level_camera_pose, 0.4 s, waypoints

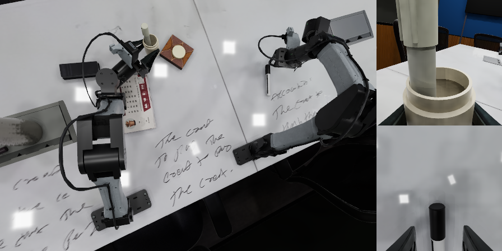R 539 713 320, 0 99 16, 100 0 1, 42. L 22 643 300, 71 -13 70, 67 -18 -72, 49. Camera 775, 22 97 7, 97 -22 0
R635678330500599516600500501042 L505661325571487570567482428049

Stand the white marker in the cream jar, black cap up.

R634690329499599516600500501042 L505661325571487570567482428007
